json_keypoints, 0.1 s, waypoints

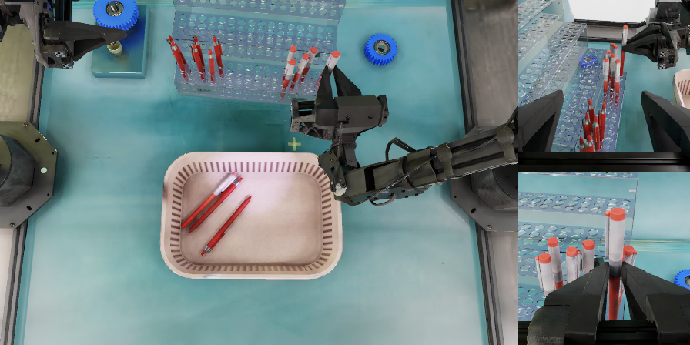R 151 -127 147, 98 7 -16, 7 -100 0, 8. L 181 193 269, 9 -99 -13, -100 -10 1, 62. Camera -161 6 793, 21 -2 -98, 0 -100 2
{"right": {"points": [33.1, -135.8, 166.2, 150.1, -113.1, 146.6, 152.2, -141.1, 146.7]}, "left": {"points": [169.3, 311.9, 283.9, 139.7, 189.5, 269.2, 221.5, 197.4, 268.0]}}

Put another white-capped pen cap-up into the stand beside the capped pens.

{"right": {"points": [33.1, -135.8, 158.9, 150.4, -117.1, 139.3, 151.9, -137.0, 139.4]}, "left": {"points": [169.2, 311.7, 283.4, 138.8, 189.2, 268.6, 221.8, 197.2, 267.5]}}
